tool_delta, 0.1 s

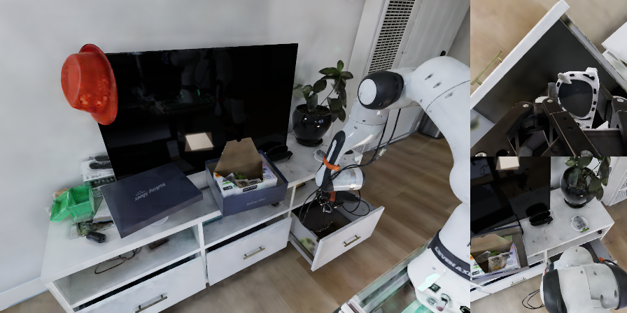R 468 823 830, 2 100 4, -96 1 28, 42. Camera 1229, 0 53 85, 100 -1 0

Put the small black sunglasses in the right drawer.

R492502553499499500461
